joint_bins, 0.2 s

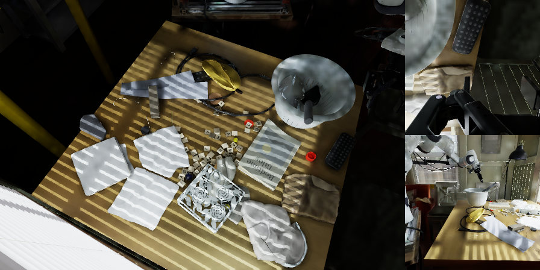R joints 50 47 -33 -76 14 139 42, 756 337 229, 40 -2 -92, 32 94 12, 65. Camera 1143 -170 834, -45 1 -89, 1 100 0

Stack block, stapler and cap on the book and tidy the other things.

129 112 128 103 126 141 114 190
